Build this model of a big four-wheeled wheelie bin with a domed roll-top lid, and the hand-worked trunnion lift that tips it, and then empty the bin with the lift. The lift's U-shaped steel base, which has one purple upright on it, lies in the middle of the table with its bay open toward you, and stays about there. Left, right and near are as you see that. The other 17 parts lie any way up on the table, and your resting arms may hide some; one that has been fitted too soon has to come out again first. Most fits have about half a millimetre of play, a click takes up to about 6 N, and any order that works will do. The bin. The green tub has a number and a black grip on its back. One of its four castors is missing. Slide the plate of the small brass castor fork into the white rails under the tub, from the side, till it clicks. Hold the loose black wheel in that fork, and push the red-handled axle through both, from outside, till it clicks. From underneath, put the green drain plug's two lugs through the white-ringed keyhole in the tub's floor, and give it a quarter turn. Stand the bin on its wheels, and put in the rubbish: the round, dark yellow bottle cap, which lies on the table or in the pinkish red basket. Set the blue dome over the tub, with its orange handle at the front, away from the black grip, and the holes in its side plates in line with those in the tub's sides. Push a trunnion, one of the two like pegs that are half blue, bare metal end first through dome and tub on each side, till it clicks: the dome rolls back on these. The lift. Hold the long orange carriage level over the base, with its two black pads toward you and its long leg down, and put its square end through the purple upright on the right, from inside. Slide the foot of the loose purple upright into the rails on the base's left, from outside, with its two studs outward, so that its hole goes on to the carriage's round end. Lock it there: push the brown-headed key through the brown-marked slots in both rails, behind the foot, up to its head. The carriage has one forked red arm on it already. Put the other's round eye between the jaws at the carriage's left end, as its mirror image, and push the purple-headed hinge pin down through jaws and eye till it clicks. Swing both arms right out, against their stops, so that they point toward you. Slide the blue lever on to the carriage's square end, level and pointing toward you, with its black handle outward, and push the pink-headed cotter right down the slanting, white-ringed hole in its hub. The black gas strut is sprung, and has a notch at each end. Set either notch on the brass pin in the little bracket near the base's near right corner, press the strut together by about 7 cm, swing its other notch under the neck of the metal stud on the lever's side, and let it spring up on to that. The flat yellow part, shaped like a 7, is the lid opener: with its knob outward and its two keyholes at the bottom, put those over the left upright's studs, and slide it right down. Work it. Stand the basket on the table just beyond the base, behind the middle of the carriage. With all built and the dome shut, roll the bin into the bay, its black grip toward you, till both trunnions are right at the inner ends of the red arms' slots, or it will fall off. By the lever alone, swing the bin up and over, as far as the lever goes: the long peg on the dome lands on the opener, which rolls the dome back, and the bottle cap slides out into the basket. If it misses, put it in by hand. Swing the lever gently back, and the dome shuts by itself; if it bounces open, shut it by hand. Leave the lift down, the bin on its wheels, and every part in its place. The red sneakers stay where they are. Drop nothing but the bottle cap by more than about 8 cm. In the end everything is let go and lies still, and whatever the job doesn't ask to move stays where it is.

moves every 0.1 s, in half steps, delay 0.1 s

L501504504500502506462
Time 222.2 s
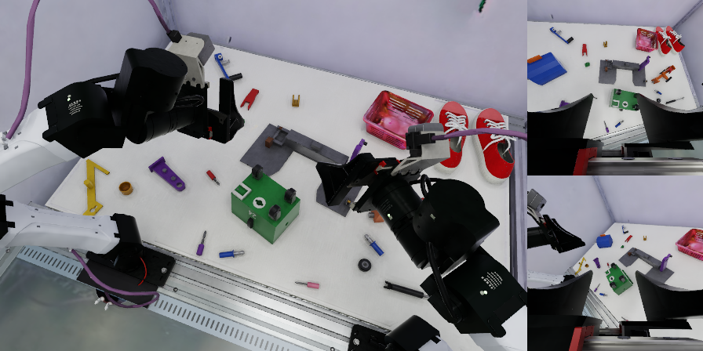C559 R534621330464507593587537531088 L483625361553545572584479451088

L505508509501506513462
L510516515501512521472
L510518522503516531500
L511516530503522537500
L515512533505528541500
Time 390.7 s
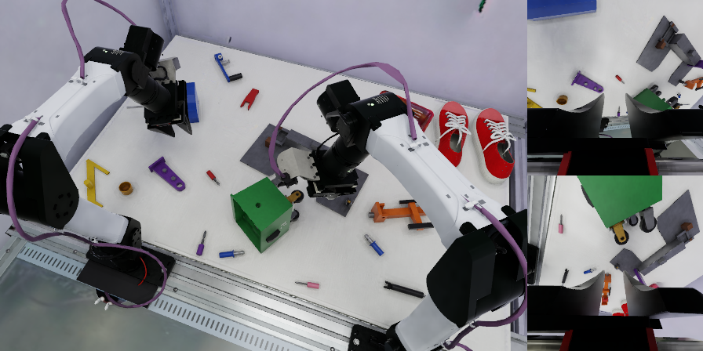C559 R535663339463593504484489598038 L455667383527591531596471501042

R503480492505536554500 L523534487460452507500
R503480492505536554500 L522536485461452510500
R502480493505534554500 L521538483462452512500
R501480491508532555500 L520538484463452516500
R498478490508532555500 L520538484464452518500
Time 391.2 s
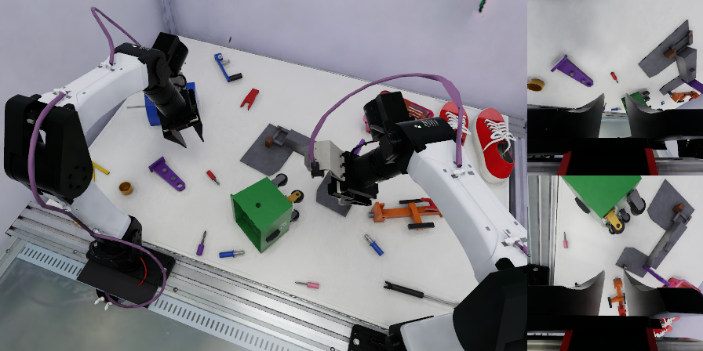C559 R541662337445581518512487598038 L460675381518597515593478530042

R499476487511530556500 L515536484467454521500
R498474488511528558500 L513534482470456522500
R499474485514526559500 L508530482474460523500
R498476484514524559500 L506528481476464522500
R498476477516522558500 L501530485482470520500
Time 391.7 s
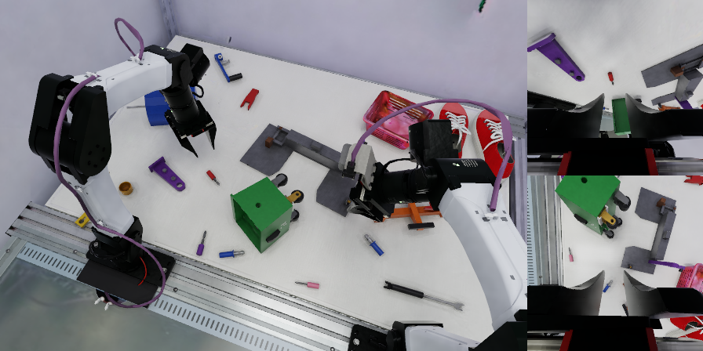C559 R547662332432564535537489592038 L465683379508600502585492552042

R497474475518518559500 L498532484484474519500
R495476474519516557500 L493532488489482515500
R492476473521512554500 L491532486492488514500
R487476483517504540500 L489526487493494511500
R485476484516500537500 L488524485493496511500
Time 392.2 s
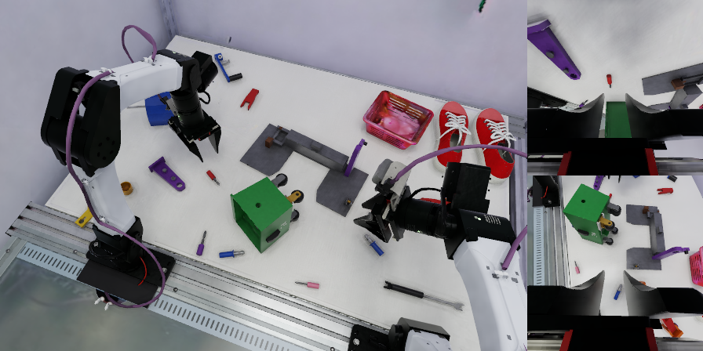C559 R550662326426543551554494584038 L466687379505600498579497561042

R486478486515498533500 L489522483493498511500
R489488483511498530500 L489522483493498511500
R491488482512498525500 L487520482493500511500
R490486485513496523500 L487518482493500509500
R490490485510494522500 L487516482491500510500
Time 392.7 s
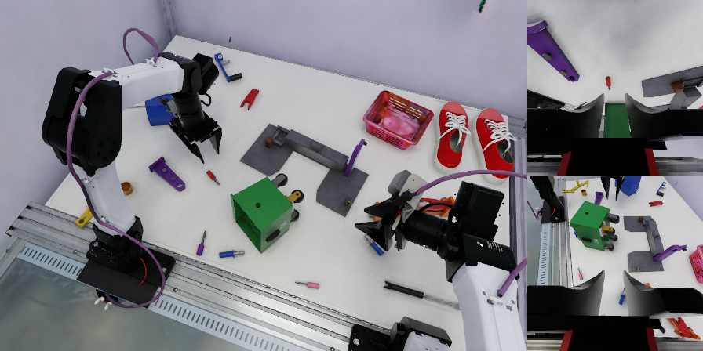C559 R550661324423530556558496581038 L466688380505600499579497561042

R489492483510494522500 L486514480491500510500
R489492483510494520500 L486514480491500510500
R488494485509494518500 L486512480491500510500
R489490487508494516500 L486512480491500510500
R488490492507492512500 L486512480491500510500
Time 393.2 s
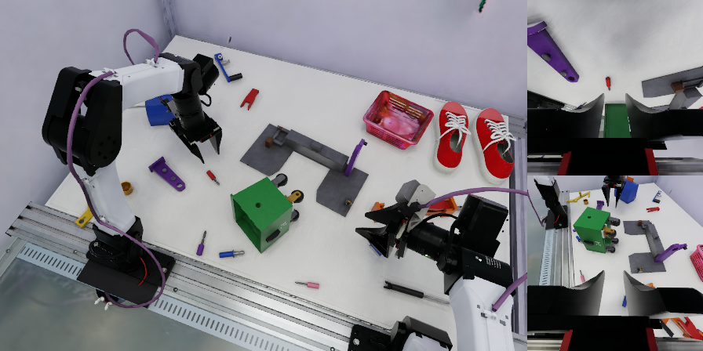C559 R550662322422522559560498580038 L466689380504600499579497561042

R489492493506492511500 L486512480491500510500
R489492493505492509500 L486512480491500510500
R491494493505494509500 L487512482493500509500
R491494493503494507500 L487508482493500509500
R491496493503494507500 L491504486496498506500
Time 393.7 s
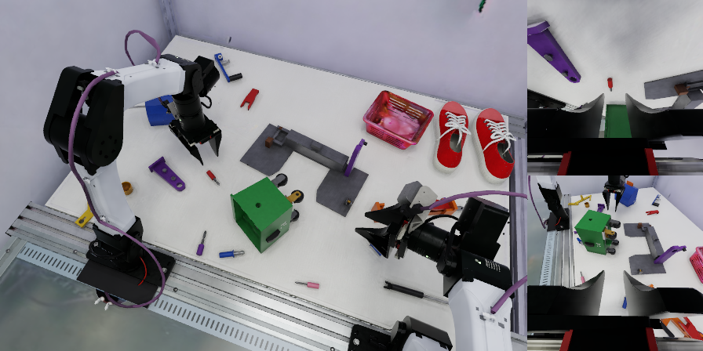C559 R550661322422521559560497580038 L465690379502600497579500561042

R492494495503494507500 L495500491
R492494495503494507500 L495500493
R492494495503494507500 L495500493
R492494495503494507500 L495500493
R492494495503494507500 L495500493
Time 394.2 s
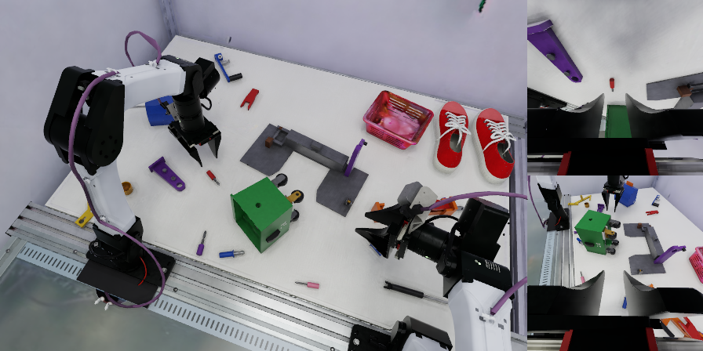C559 R550661322422520559560497580038 L465690378501600497579501562042

R492496495503494507500 L496500495
R494498496502496506500 L496498495
R495500498 L498498494
L498498494
L498498494
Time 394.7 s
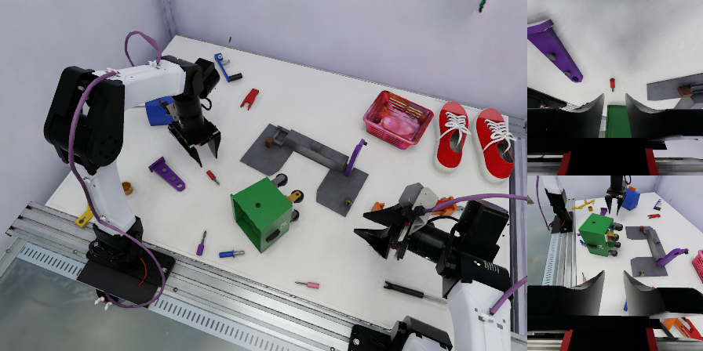C559 R549661321420517557558498581038 L465690378501600496579502562042

L498498494
L498498494
L499498496
hold
hold
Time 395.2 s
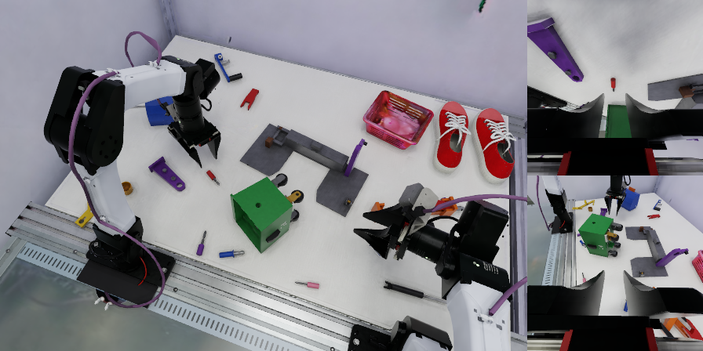C559 R549661321420517557558498581038 L465690377500600496578503562042

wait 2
L499502498
L500506496
L500514494504500500500
L502520495508500499500
L505524502510500498500
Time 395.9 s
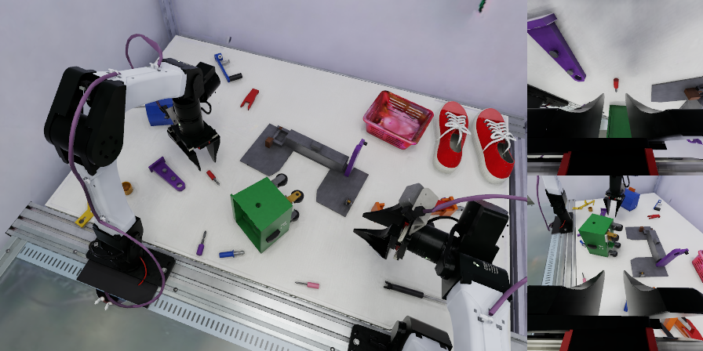C559 R549661321420517557558498581038 L464693374498600493579506562042

L507524512511498496500
L510512520512498493500
L510514520512498493500
L509514518511500494500
L507512519509500495500
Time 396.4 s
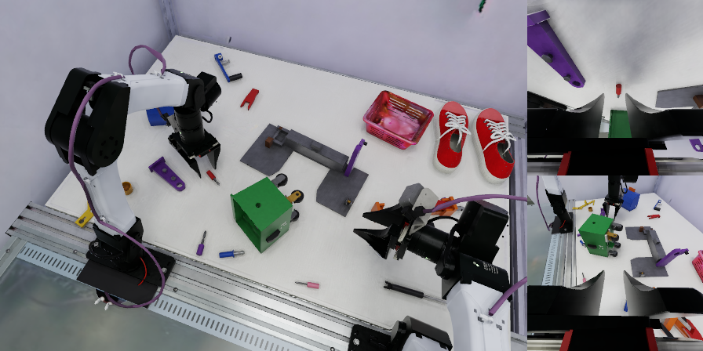C559 R549661321420517557558498581038 L464697374498600494578505562042

L506512517507500495500
L506514517507500497500
L505516513506500498500
L504518511
L504518511
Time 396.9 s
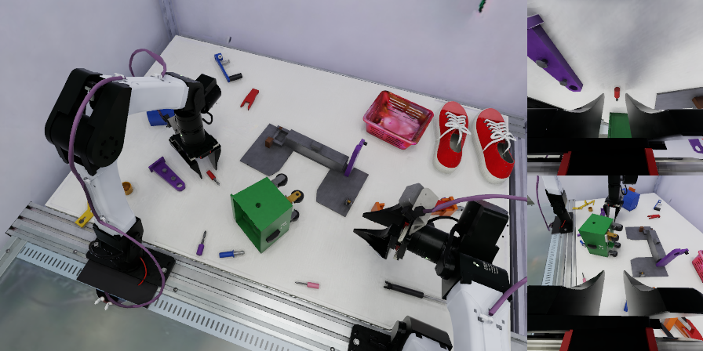C559 R549661321420517557558498581038 L464699375499600497578503562042

L504518511
L504514511
L504512511
L504508509
L504508509
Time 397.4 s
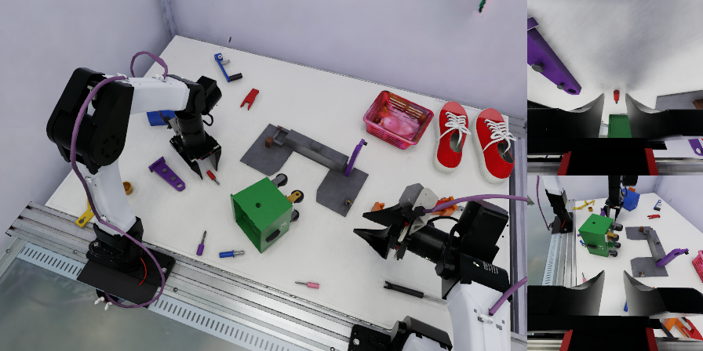C559 R549661321420517557558498581038 L464700375499600497578503562042

L504508509
L504508509
L504506509
L503506507
L503506507
L503506507
L504506509
L503506507
L503506507
L502506506
L502504506
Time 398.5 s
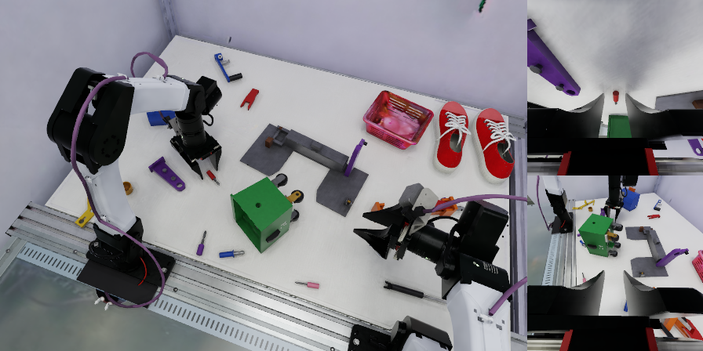C559 R549661321420517557558498581038 L464701375499600497578502562042

L502504506
L502504506
L502504506
L502504506
L502504506
L501504504
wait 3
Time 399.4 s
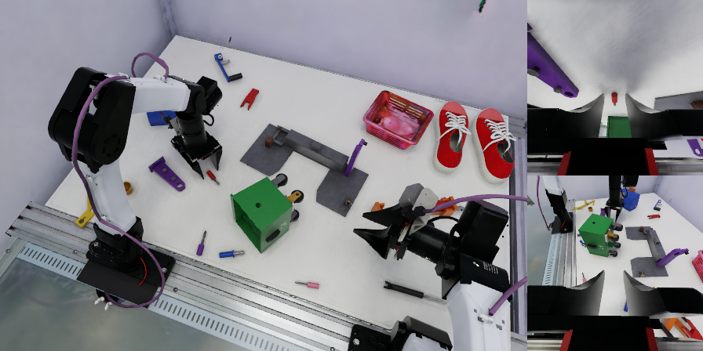C559 R549661321420517557558498581038 L465701376500600498578501562042

hold
hold
L500500500500500500460
L500498500500500500460
L500498500500500500471
L500498500500500500490
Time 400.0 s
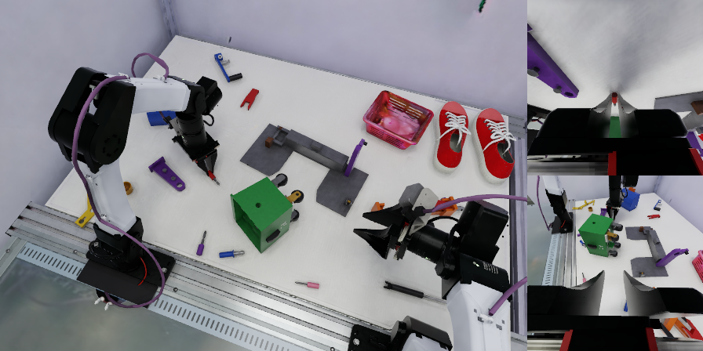C559 R549661321420517557558498581038 L465701376500600498578501562011

L500498500500500500490
L500498500500500500490
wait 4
L500482500
L500464500
L508440499507508502490
L520418501515516501490
L533400502528528500490
L540390500534536500490
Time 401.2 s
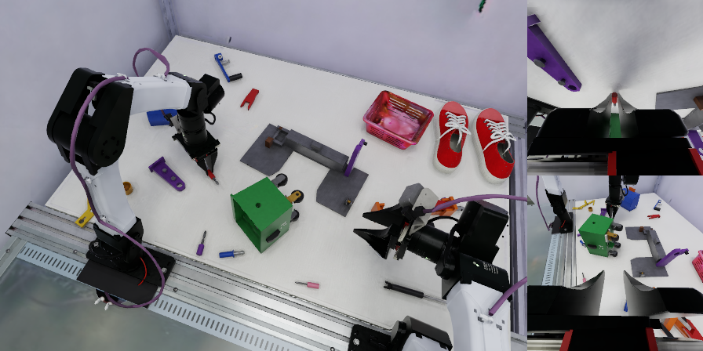C559 R549661321420517557558498581038 L466695375498600501581502558011

L536388495536540504490
L534390494536542505490
L527390487536542505490
L524390484538542505490
L520384480539540502490
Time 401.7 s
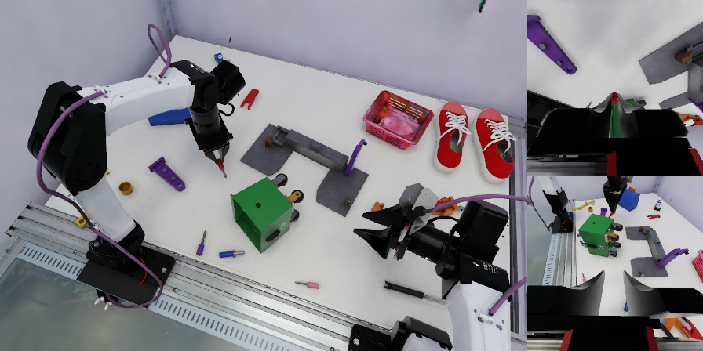C559 R549661321420517557558498581038 L475678372499598521593494536011

L517380478541540501490
L512378476543540501490
L509376473543540501490
L504380471544540498490
L502380471544538496490
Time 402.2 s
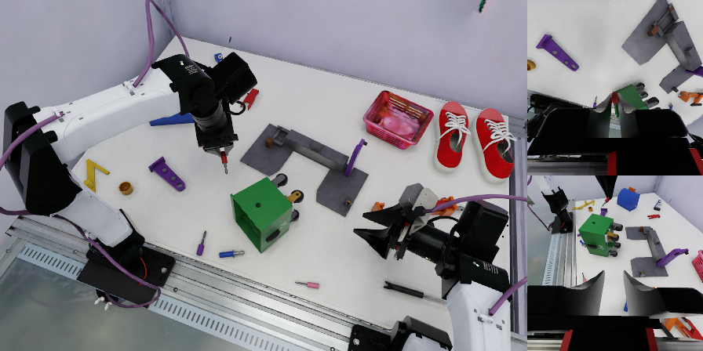C559 R549661321420517557558498581038 L479659364506591541599489510011

L520412490545536496490
L543440512545536496490
L566470528547536495490
L585486538550536490490
L595492537551534489490
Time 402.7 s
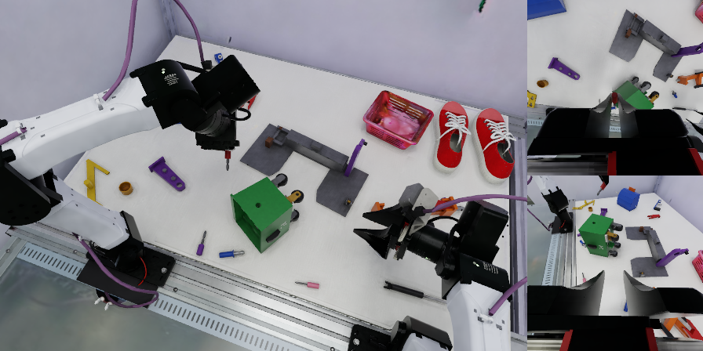C559 R549661321420517557558498581038 L484651361517581555598488487011

L603488534553534486490
L609476529555532481490
L610476525557530481490
L606474515556528479490
L605468507557526476490
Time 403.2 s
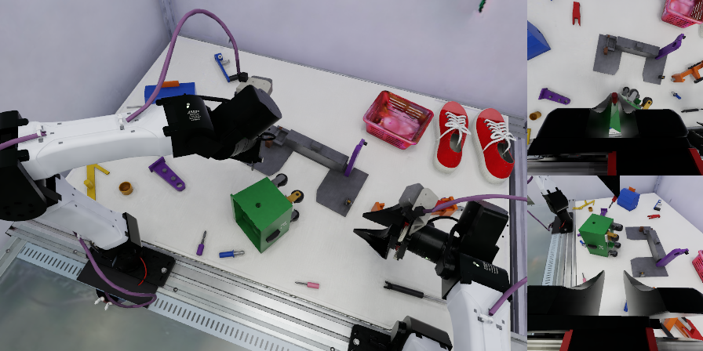C559 R549661321420517557558498581038 L501654362535563569592492461011

L599460497557524474490
L596456489558522472490
L586450478557520470490
L576448469558516467490
L560444462553512465490
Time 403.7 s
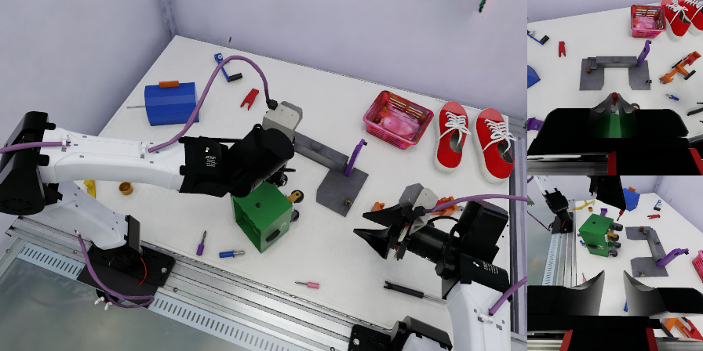C559 R549661321420517557558498581038 L516655356553539575582498443011

L548440456550510462490
L529438457543504462490
L516440462537500462490
L508442476527498469490
L501454485519496471490
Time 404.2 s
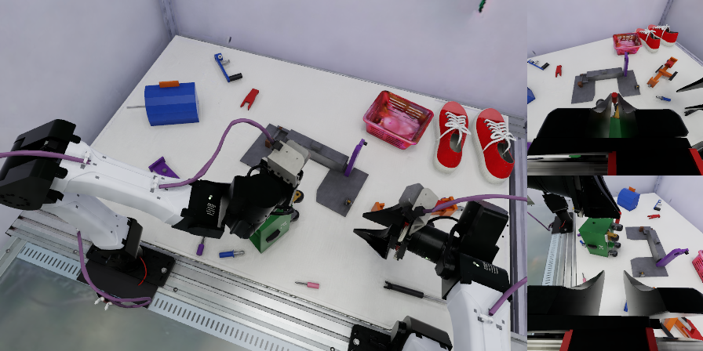C559 R549661321420517557558498581038 L521653346563514577577503436011

L496464489514496475490
L495478487512498481490
L498482488509498484490
L502484495506498487490
L502488499504498488490
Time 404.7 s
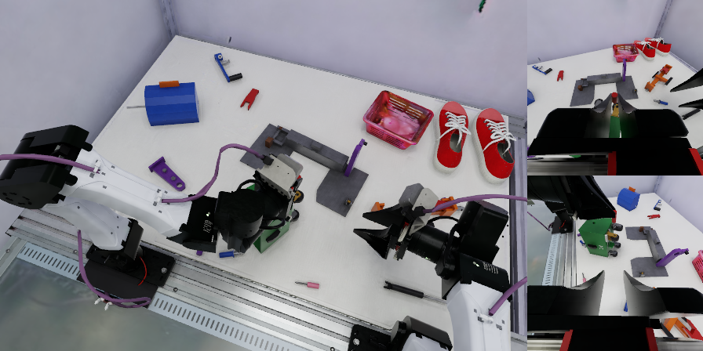C559 R549661321420517557558498581038 L520652344562505578578501438011

L502496499503500490490
L502500499503500492490
L503498497503502492490
L505492496503502492490
L503488497501502491490
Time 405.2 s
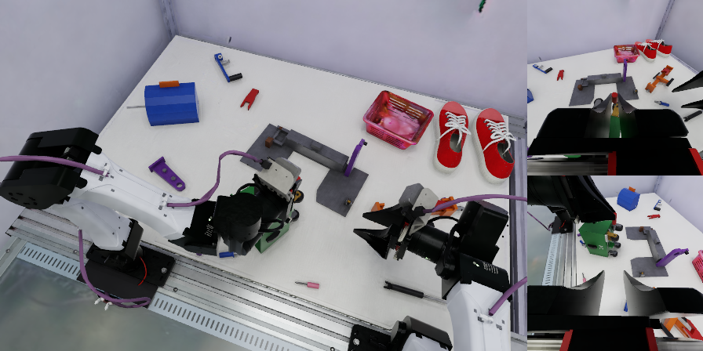C559 R549661321420517557558498581038 L519654344562504579579501438011

L503484497502502493490
L504484499502502493490
L504486499502502493490
L503484497502502493490
L503486497502502493490
L503486497502502493490
L503486497502502493490
L503486497502502493490
L504488499
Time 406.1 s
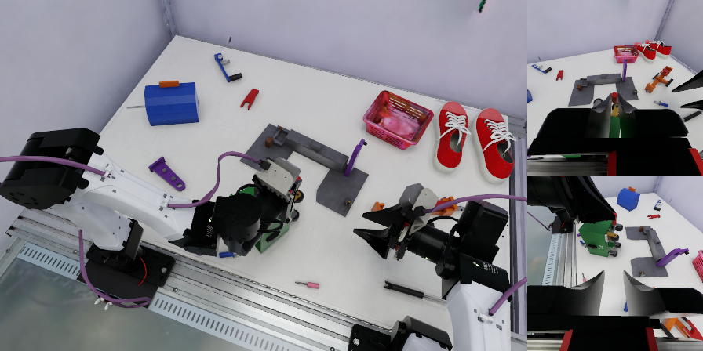C559 R549661321420517557558498581038 L519654344562503579579500438011

L503488497
L503488497
L503488497
L503488497
L503488497
L503488497
L503488497
L503490497
